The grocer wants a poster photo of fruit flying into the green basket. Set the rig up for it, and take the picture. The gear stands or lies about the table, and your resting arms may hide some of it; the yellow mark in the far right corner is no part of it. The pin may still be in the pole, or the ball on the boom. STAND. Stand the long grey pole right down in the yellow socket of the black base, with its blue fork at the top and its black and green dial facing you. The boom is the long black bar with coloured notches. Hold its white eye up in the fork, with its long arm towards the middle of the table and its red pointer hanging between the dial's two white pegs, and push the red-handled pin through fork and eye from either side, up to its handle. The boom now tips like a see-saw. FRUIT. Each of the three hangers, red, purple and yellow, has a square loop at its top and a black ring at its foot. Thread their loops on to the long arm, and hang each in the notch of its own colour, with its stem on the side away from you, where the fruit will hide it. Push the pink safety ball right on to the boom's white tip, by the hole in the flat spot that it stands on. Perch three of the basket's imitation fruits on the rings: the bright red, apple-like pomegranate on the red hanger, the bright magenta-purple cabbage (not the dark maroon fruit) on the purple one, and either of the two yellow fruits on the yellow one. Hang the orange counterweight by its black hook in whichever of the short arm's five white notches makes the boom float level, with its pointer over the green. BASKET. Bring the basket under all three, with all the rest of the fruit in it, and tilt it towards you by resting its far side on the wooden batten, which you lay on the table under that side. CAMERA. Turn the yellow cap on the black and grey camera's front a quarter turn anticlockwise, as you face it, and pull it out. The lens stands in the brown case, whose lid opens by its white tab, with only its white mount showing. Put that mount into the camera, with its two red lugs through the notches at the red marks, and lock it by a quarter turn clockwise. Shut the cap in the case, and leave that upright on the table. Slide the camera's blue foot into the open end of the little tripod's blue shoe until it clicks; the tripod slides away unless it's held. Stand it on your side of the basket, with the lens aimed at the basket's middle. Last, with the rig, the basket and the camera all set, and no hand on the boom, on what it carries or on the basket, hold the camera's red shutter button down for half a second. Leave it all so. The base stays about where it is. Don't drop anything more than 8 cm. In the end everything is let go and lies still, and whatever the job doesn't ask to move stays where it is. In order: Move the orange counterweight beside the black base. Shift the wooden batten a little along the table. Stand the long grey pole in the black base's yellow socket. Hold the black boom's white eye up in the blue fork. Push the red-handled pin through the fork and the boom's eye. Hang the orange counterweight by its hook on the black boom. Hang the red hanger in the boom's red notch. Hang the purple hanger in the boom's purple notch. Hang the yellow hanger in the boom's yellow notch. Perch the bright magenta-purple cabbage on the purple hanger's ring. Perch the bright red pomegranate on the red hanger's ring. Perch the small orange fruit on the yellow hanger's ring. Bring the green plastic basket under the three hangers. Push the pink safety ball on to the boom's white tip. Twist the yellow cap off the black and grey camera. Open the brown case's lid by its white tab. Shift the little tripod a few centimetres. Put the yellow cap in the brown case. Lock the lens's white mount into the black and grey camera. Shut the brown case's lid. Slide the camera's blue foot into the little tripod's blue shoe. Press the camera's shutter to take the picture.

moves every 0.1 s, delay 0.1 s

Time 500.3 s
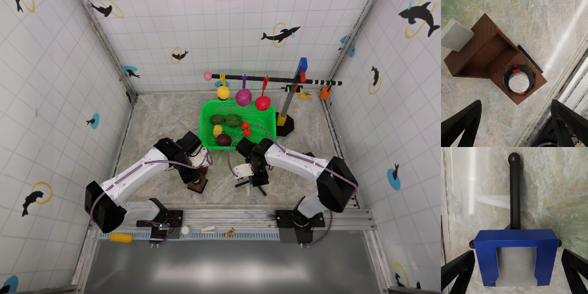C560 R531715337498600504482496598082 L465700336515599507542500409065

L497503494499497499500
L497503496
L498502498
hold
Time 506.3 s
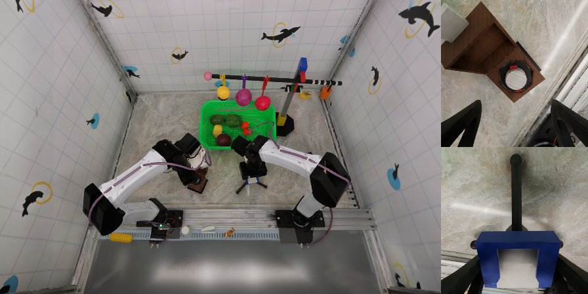C560 R529714338502600497599498517056 L463701334516599506545499411065

R499503507505500499500
R499502505503501499500
R500501503
hold
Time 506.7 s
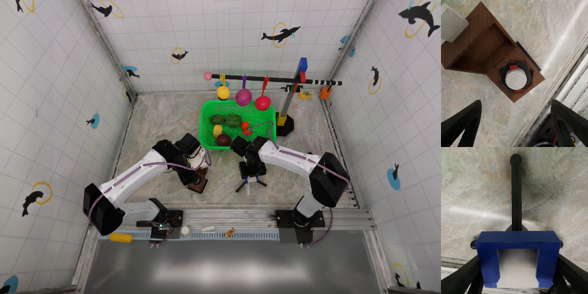C560 R529715340503600501598497517056 L463701334516599506545499411065

hold
hold
hold
R500499500500500500523
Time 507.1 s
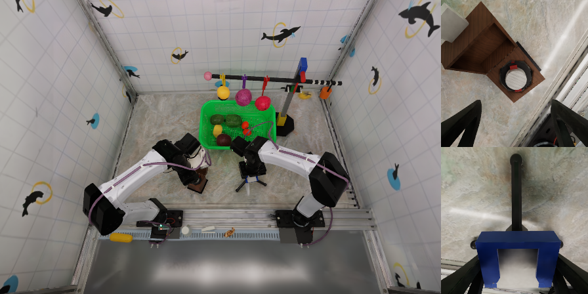C560 R529715340503600502599497517056 L463701334516599506545499411065

R500499500500500500523
R500497500500500500515
R500494500
R500486500
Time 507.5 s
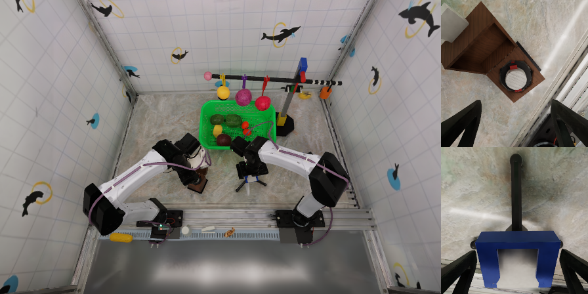C560 R529715340503600502599497516078 L463701334516599506545499411065

R500478500
R503468501500502500500
R506463500500504500500
R515467500500509499500
R521470500500513498500
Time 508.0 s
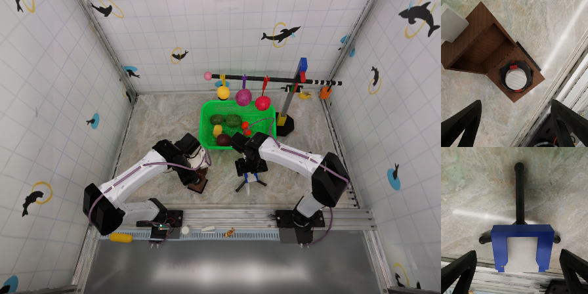C560 R527708341503600502599497515078 L463701334516599506545499411065

R529477503501519498500
R532481505502524498500
R533485506502527498500
R534489505502528497500
